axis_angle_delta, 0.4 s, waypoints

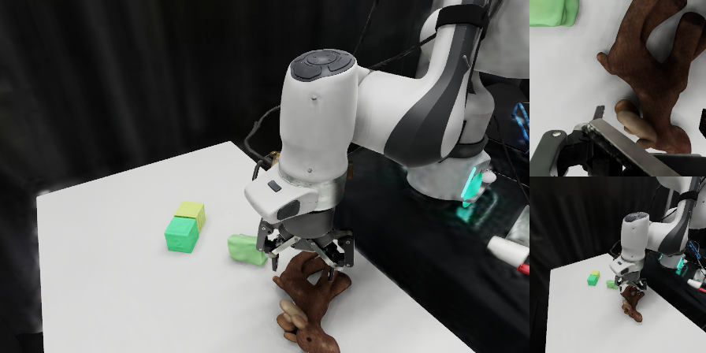R 465 70 103, -1 0 -100, -71 70 1, 85. Camera 701 343 537, -42 -71 -56, -86 52 -1

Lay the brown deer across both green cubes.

position: -0.8 1.7 -0.7; rotation: 0.08 -0.69 -0.72 0.3; gripper: 8.5
